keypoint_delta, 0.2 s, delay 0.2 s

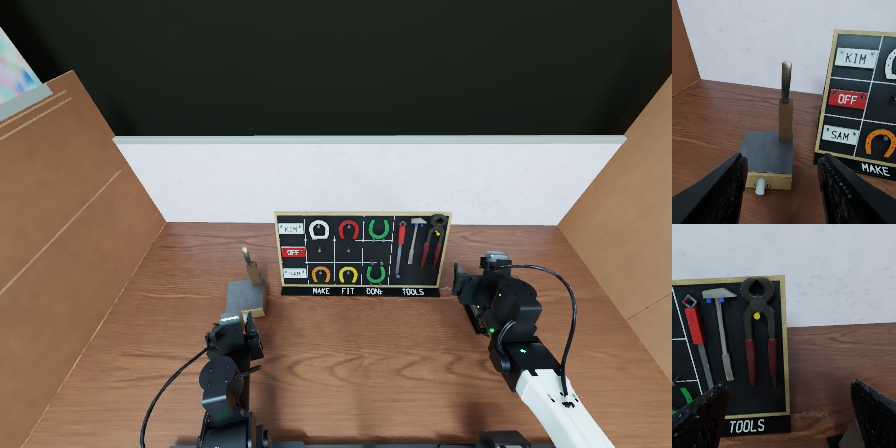R 326 572 394, 7 25 97, 100 1 -7, 73. L -235 609 286, -22 15 96, 98 1 22, 41. Camera 849, -1 72 70, 100 2 0

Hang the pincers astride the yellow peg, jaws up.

R510538398505487507514483499 L500500500504500501496500499
